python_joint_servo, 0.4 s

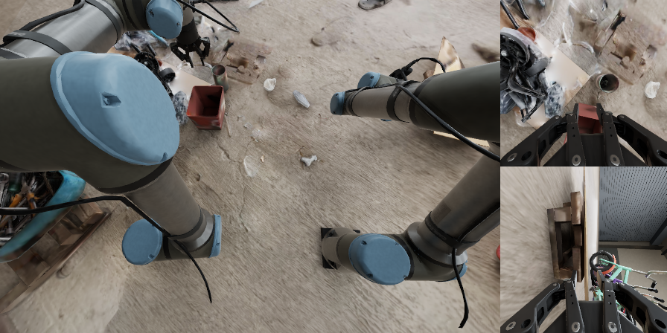R joints -87 -125 -109 -51 15 14, 579 -666 122, 2 -97 -24, 1 -24 97, 45. L joints -82 -110 -88 -68 91 -8, 652 271 199, 9 3 -100, 26 -96 0, 40. Camera 57 10 749, 31 5 -95, 6 -100 -3
right.servo_j([-1.512, -2.174, -1.898, -0.894, 0.268, 0.252])
right.gripper.move(0.045)
left.servo_j([-1.438, -1.921, -1.528, -1.195, 1.596, -0.132])
left.gripper.move(0.040)

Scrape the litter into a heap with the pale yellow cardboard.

right.servo_j([-1.528, -2.192, -1.901, -0.825, 0.256, 0.197])
right.gripper.move(0.005)
left.servo_j([-1.271, -1.618, -1.716, -1.187, 1.548, 0.197])
